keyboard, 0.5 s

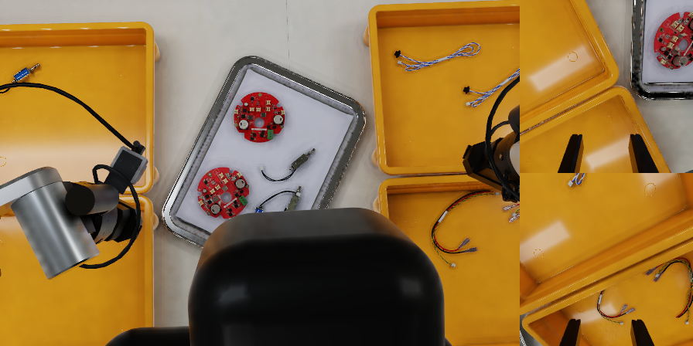R 366 971 156, 0 100 -1, 90 0 -43, 41. L -223 964 103, 16 94 31, 90 0 -44, 41. Camera 1105, 0 99 16, 100 0 0

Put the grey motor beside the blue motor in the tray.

L> a1
